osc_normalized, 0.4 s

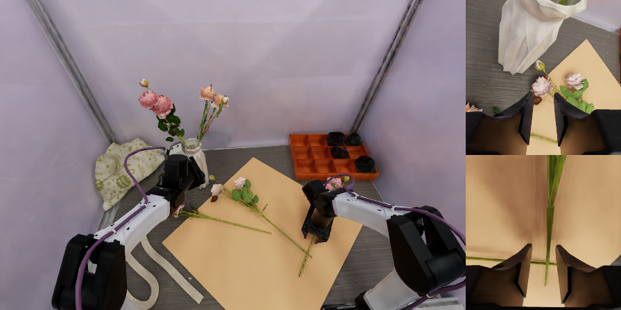R 254 -233 26, 14 -9 -99, -54 -84 0, 34. L 453 161 176, 86 -16 -49, 5 -92 40, 27. Camera -73 48 831, 69 -2 -73, -6 -100 -3

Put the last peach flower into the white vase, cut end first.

[0.003, 0.000, 0.002, -0.003, -0.003, -0.001, 0.25, -0.125, -0.082, -0.184, -0.115, 0.324, 0.264, 0.23]
